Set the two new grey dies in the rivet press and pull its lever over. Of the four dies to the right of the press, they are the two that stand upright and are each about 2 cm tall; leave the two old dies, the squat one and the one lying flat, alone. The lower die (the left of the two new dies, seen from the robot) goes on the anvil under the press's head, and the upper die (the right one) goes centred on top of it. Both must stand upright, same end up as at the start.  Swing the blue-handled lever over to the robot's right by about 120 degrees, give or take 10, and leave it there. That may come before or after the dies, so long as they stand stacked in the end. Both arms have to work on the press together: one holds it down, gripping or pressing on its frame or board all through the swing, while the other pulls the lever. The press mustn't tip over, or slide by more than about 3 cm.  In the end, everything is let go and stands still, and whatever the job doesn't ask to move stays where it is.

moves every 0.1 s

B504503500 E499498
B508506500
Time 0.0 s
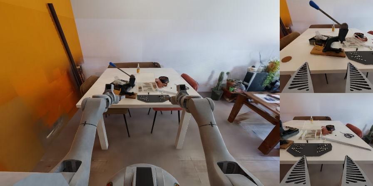C529 R566612443498543590600498503119e558594286 L457612443502542591600498499119e443594286 E500527

B512508500
B516511500
B518512500
B519513500
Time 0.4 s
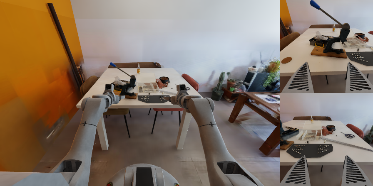C527 R563609443500543590600498500119e552590287 L455609446504542591600498496119e437590289 E500527

B519513500
B519513500
B519513500
B519514500
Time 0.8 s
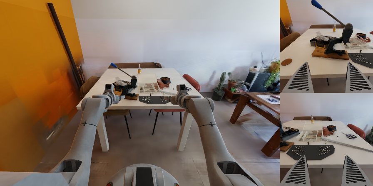C528 R562608443500543590600498501119e551589287 L453608446504542591600498497119e436589289 E500527

B519514500
B519514500
B519514500
B519513500
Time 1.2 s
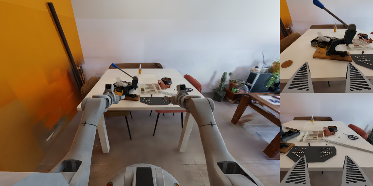C528 R560613443499543590600498502119e550595287 L451613445503542591600498498119e435595288 E500527

B519513500
B518513500
B518513500
B518513500
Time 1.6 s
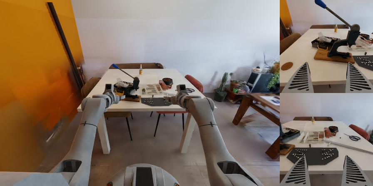C528 R565610443499543590600498502119e555592287 L456611445503542591600498498119e440592288 E500527

B519513500
B519513500
B519514500
B519514500
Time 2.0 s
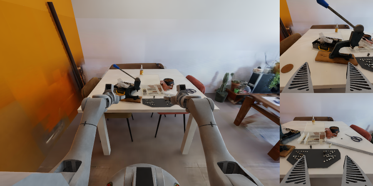C528 R564610445499543590600498502119e555592288 L455610445502542591600498498119e440592288 E500527

B519514500
B519513500
B519513500
B519513500
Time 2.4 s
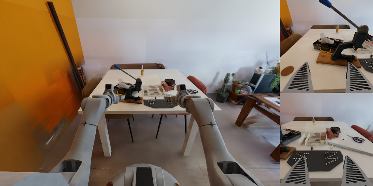C528 R565611442500543590600498501119e554592286 L456611444503542591600498497119e439592287 E500527

B519513500
B519514500
B519514500
B519514500
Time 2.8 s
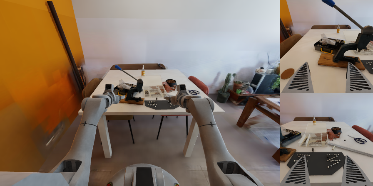C528 R564611444499543590600498501119e554593287 L455612446503542591600498497119e439593288 E500527

B519513500
B519513500
B519513500
B519513500
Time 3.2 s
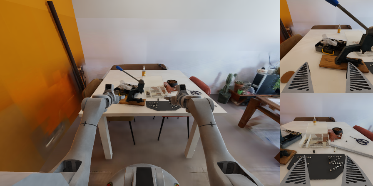C528 R565611443499543590600498502119e556593287 L456611444502542591600498498119e441593287 E500527

B518513500
B518513500
B518513500
B519514500
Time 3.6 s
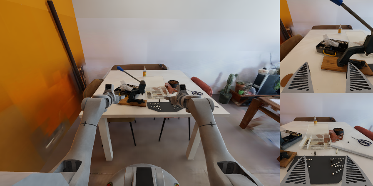C528 R564611443500543590600498501119e553593286 L455611445503542591600498497119e438593288 E500527

B519514500
B519514500
B519514500
B519513500
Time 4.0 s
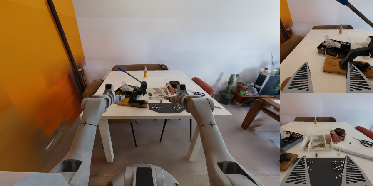C528 R563612441499543590600498501119e553593284 L454612443503542591600498497119e438593286 E500527

B519513500
B519513500
B519513500
B519513500
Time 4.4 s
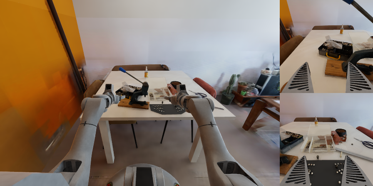C528 R562612446499543590600498502119e552594290 L453613448503542591600498497119e437594291 E500527

B519513500
B519513500
B519514500
B519514500
